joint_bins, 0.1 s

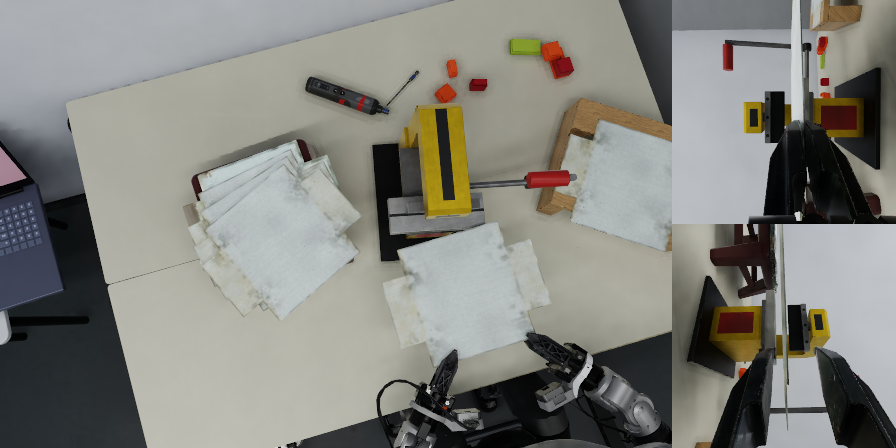R joints 18 -29 5 -47 -58 -19 13, 226 -51 171, 75 66 3, -2 -2 100, 28. L joints 18 39 2 -43 50 -22 -8, 229 83 165, 76 -65 1, 0 -1 -100, 2. Camera 350 260 1261, 14 -4 -99, -26 -97 0

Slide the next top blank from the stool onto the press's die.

126 129 129 128 127 129 130 61 128 128 128 128 128 128 128 0
